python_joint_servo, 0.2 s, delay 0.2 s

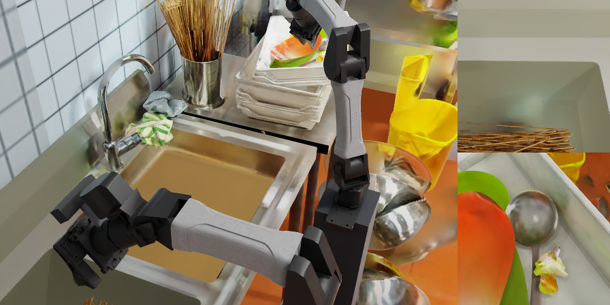R joints -44 108 120 -74 36 55, 250 -647 515, -14 -68 -72, -96 28 -8, 29. L joints 1 71 73 -41 0 0, 338 311 497, 76 1 -65, 2 -100 0, 72. Camera -166 816 1287, 33 -71 -62, -91 -42 0
right.servo_j([-0.772, 1.893, 2.095, -1.287, 0.626, 0.955])
right.gripper.move(0.029)
left.servo_j([0.019, 1.247, 1.266, -0.721, 0.003, -0.002])
left.gripper.move(0.072)

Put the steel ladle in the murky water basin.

right.servo_j([-0.768, 1.924, 1.947, -1.184, 0.687, 0.973])
left.gripper.move(0.073)
